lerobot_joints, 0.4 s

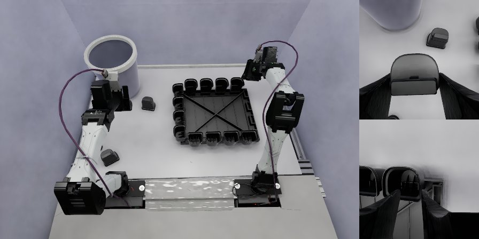R joints -8 127 110 -32 -19 5, 561 -322 129, 66 22 -72, 1 -96 -28, 30. L joints -1 64 59 -29 1 -1, 336 300 245, 83 -2 -55, -1 -100 3, 62. Camera -169 45 960, 49 0 -87, -2 -100 -1
{"right_j1.pos": -7.6, "right_j2.pos": 126.5, "right_j3.pos": 110.1, "right_j4.pos": -32.1, "right_j5.pos": -18.7, "right_j6.pos": 5.2, "right_grip.pos": 35, "left_j1.pos": -1.3, "left_j2.pos": 63.6, "left_j3.pos": 58.8, "left_j4.pos": -28.6, "left_j5.pos": 0.7, "left_j6.pos": -1.3, "left_grip.pos": 72}

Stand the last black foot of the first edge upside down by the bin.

{"right_j1.pos": -8.2, "right_j2.pos": 127.7, "right_j3.pos": 110.6, "right_j4.pos": -33.9, "right_j5.pos": -19.2, "right_j6.pos": 3.9, "right_grip.pos": 35, "left_j1.pos": 2.7, "left_j2.pos": 80.3, "left_j3.pos": 42.9, "left_j4.pos": 8.3, "left_j5.pos": 3.0, "left_j6.pos": 1.0, "left_grip.pos": 25}
